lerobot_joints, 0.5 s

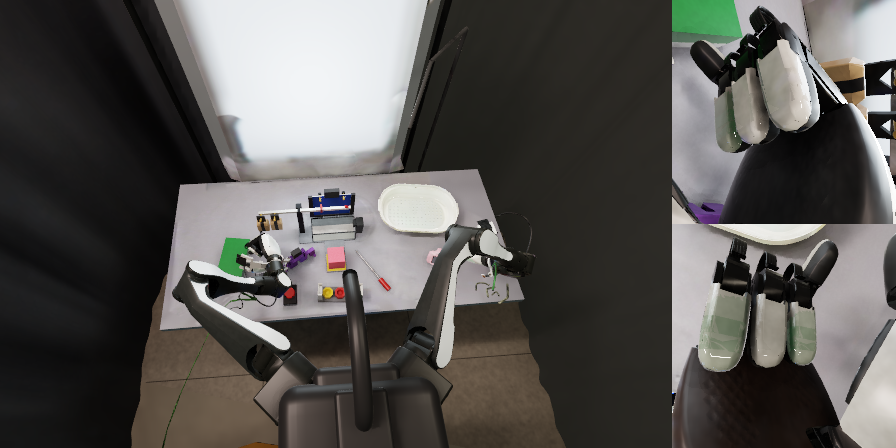R joints -126 -43 76 0 80 -155, 426 -483 165, 85 -43 -31, -11 -72 69, 32, tips 33 98 73, 37 44 78, 25 72 2, 41 69 -11, 56 66 -23. L joints 52 -67 48 103 75 -8, 399 321 56, 6 49 -87, 99 -12 0, 36, tips 28 -104 74, 31 -46 81, 11 -76 7, 25 -76 -5, 40 -76 -18. Camera -139 41 1219, 50 -3 -87, -5 -100 1
{"right_j1.pos": -125.8, "right_j2.pos": -43.1, "right_j3.pos": 76.2, "right_j4.pos": -0.4, "right_j5.pos": 80.0, "right_j6.pos": -155.2, "right_grip.pos": 34, "right_thumb_x.pos": 32.7, "right_thumb_y.pos": 98.1, "right_thumb_z.pos": 73.1, "right_index_x.pos": 36.7, "right_index_y.pos": 43.6, "right_index_z.pos": 78.5, "right_middle_x.pos": 25.0, "right_middle_y.pos": 71.7, "right_middle_z.pos": 1.7, "right_ring_x.pos": 40.6, "right_ring_y.pos": 68.7, "right_ring_z.pos": -10.6, "right_little_x.pos": 56.1, "right_little_y.pos": 65.7, "right_little_z.pos": -22.8, "left_j1.pos": 51.5, "left_j2.pos": -67.1, "left_j3.pos": 47.7, "left_j4.pos": 103.3, "left_j5.pos": 74.6, "left_j6.pos": -7.8, "left_grip.pos": 38, "left_thumb_x.pos": 28.3, "left_thumb_y.pos": -104.4, "left_thumb_z.pos": 74.1, "left_index_x.pos": 31.4, "left_index_y.pos": -46.3, "left_index_z.pos": 81.3, "left_middle_x.pos": 10.8, "left_middle_y.pos": -76.3, "left_middle_z.pos": 7.1, "left_ring_x.pos": 25.3, "left_ring_y.pos": -76.4, "left_ring_z.pos": -5.0, "left_little_x.pos": 40.5, "left_little_y.pos": -76.1, "left_little_z.pos": -17.8}

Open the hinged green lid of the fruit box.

{"right_j1.pos": -125.8, "right_j2.pos": -43.1, "right_j3.pos": 76.2, "right_j4.pos": -0.4, "right_j5.pos": 80.0, "right_j6.pos": -155.2, "right_grip.pos": 41, "right_thumb_x.pos": 32.7, "right_thumb_y.pos": 97.3, "right_thumb_z.pos": 73.0, "right_index_x.pos": 36.7, "right_index_y.pos": 44.4, "right_index_z.pos": 78.2, "right_middle_x.pos": 25.0, "right_middle_y.pos": 71.7, "right_middle_z.pos": 1.7, "right_ring_x.pos": 40.7, "right_ring_y.pos": 68.7, "right_ring_z.pos": -10.5, "right_little_x.pos": 56.1, "right_little_y.pos": 65.7, "right_little_z.pos": -22.8, "left_j1.pos": 56.0, "left_j2.pos": -72.2, "left_j3.pos": 53.6, "left_j4.pos": 105.5, "left_j5.pos": 75.2, "left_j6.pos": -12.1, "left_grip.pos": 44, "left_thumb_x.pos": 28.4, "left_thumb_y.pos": -104.0, "left_thumb_z.pos": 74.0, "left_index_x.pos": 31.4, "left_index_y.pos": -46.4, "left_index_z.pos": 81.2, "left_middle_x.pos": 10.8, "left_middle_y.pos": -76.3, "left_middle_z.pos": 7.1, "left_ring_x.pos": 25.3, "left_ring_y.pos": -76.4, "left_ring_z.pos": -5.0, "left_little_x.pos": 40.5, "left_little_y.pos": -76.1, "left_little_z.pos": -17.8}
